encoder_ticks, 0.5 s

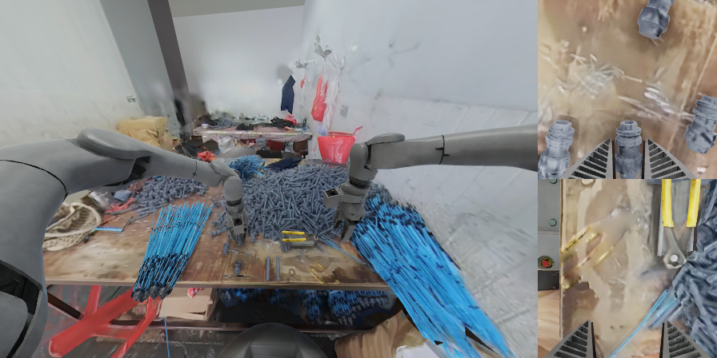R joints 62 -60 -123 -120 24 -50 64, 460 -251 160, 0 -1 -100, 100 5 0, 61. L joints -45 34 127 -80 6 -26 -53, 519 175 21, 0 0 -100, -31 95 0, 26. Base. Camera 42 28 662, 85 2 -52, 2 -100 1
2759,1366,649,686,2319,1476,2771,61,1537,2436,3494,1143,2121,1753,1444,26,0,0,2048

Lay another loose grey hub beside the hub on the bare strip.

2759,1366,649,686,2319,1476,2771,62,1488,2469,3497,1078,2104,1750,1414,22,0,0,2048
